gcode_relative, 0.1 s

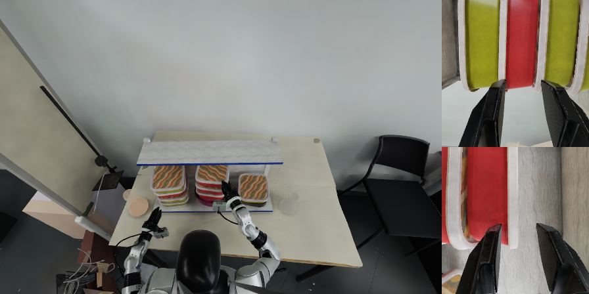R 370 -51 238, 87 48 -8, 11 -4 99, 30. L 287 247 140, 97 -26 1, 0 -1 -100, 30. Camera -78 -62 1016, 65 3 -76, 2 -100 -1

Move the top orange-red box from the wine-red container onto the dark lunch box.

T1 G91 G1 X2.0 Y0.4 Z-0.9 A0.0 B0.0 C0.0 S25.1
T2 G91 G1 X0.0 Y0.0 Z0.0 A-0.2 B0.0 C0.0 S29.7
